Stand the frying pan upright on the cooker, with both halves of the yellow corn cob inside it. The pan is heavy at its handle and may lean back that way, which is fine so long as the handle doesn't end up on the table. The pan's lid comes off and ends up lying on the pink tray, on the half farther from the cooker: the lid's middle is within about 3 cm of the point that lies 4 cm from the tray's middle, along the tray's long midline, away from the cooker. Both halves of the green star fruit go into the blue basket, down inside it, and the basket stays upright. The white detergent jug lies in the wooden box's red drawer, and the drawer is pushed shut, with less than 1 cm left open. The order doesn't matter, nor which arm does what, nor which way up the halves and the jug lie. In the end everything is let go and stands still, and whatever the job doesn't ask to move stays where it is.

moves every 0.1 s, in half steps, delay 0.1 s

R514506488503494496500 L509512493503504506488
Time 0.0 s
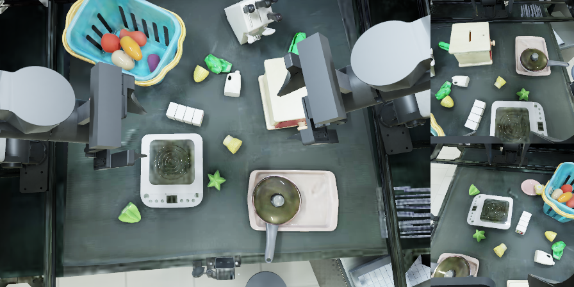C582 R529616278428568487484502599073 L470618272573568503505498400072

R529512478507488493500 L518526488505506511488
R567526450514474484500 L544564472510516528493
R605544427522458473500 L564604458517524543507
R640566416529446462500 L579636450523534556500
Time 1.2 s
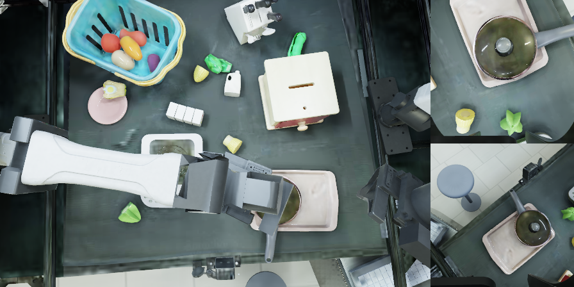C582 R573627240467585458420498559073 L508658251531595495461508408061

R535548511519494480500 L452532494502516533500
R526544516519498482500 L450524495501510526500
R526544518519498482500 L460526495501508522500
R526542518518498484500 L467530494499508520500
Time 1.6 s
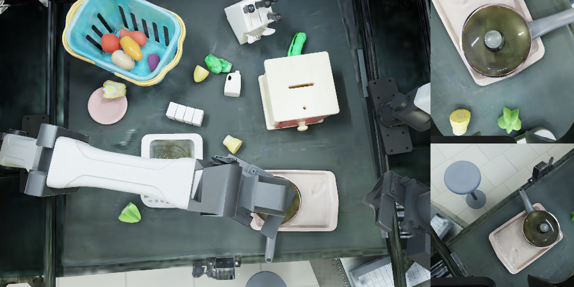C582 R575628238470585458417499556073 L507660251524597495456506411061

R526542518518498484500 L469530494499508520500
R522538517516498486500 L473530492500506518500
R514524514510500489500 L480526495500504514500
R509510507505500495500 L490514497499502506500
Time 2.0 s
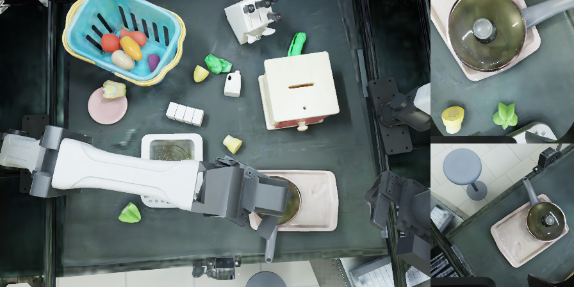C582 R577633240475590463417500556073 L503663251516599494453502412061

hold
L504494501
L504494503
L504494503
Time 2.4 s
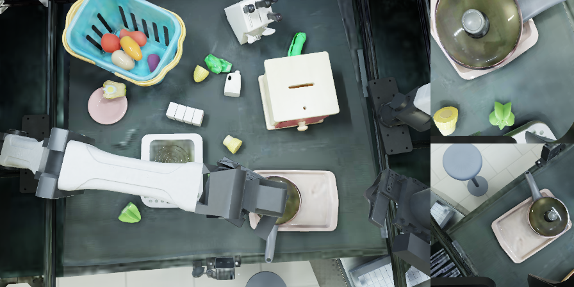C582 R578634241477591465417500556073 L502664250513599494452501412061

L504494503
L504494503
L506492501
L508490501
L510488501501498494500
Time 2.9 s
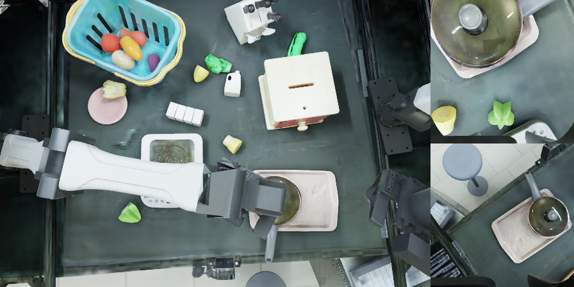C582 R578634241477591465417500556073 L502665250512599494452500412061

L508488501
L506488501
L506488501
L506488501
L504490501
L504490501
L504492501
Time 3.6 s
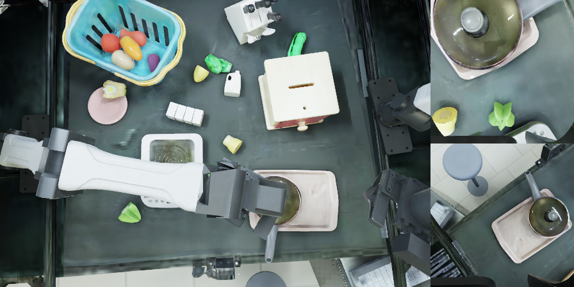C582 R578634241477591465417500556073 L502665250513599494452501412061

L504494501
L504498501
hold
hold
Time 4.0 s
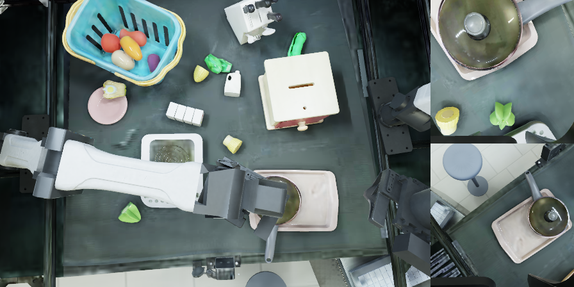C582 R578634241477591465417500556073 L503663250515599493452501412061

L498504500
L498506500
L500524500
L500546500
L500570498501502504500
L498586498501502506500
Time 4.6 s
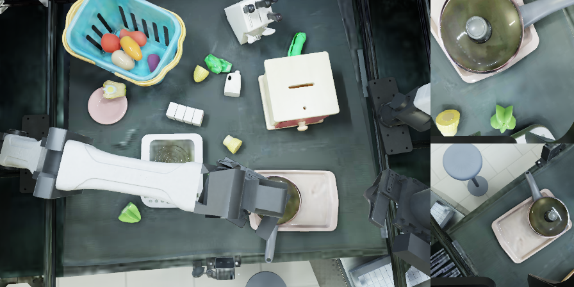C582 R578634241477591465417500556073 L503665250515599493452502412061

L504576499
L506570497
L503556496
L496548497501502506500
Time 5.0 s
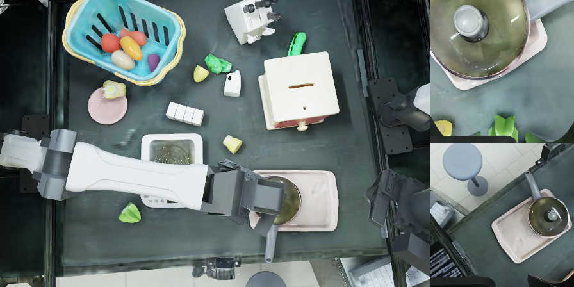C582 R578634241477591465417500556073 L504672250516598493452502412061

L492540499501502508500
L490538499501502510500
L488540498501502510500
L488538500501502510500
L490538501501502510500
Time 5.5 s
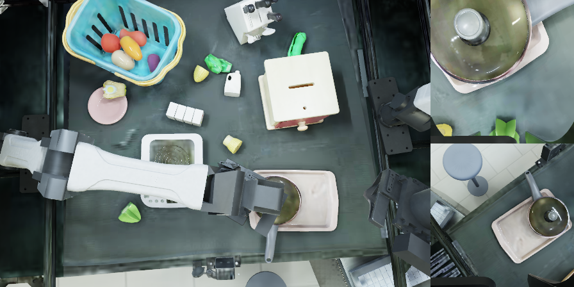C582 R578634241477591465417500556073 L505673250517598493452502412061

L490536501501502508500
L492524501501502506500
L496508499
hold
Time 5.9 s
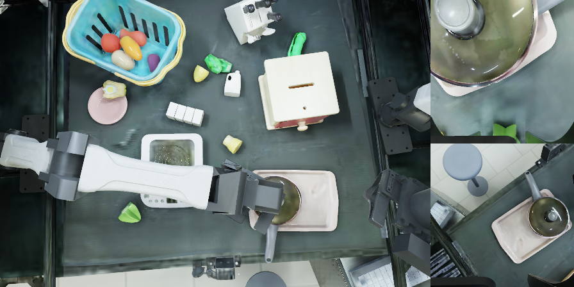C582 R578634240477591464417500556073 L504678250513599494452501412061

hold
L498500500500500500472
L498500500500500500472
R483510492505496505483 L498500500500500500460
